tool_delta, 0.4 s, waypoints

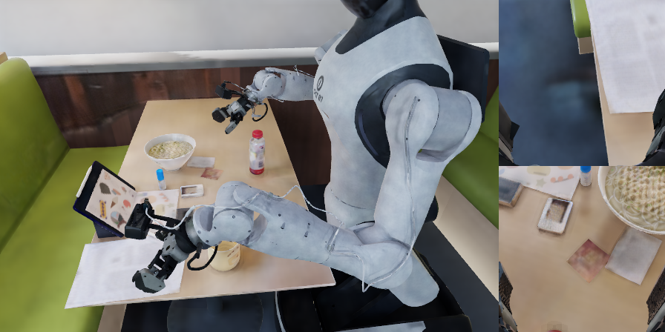R -115 555 1070, -75 55 -37, -44 1 90, 120. L -221 569 458, -79 61 2, 2 -1 100, 120. Camera 767, 0 57 82, 100 0 0

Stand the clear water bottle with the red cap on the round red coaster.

R436454365511514492500
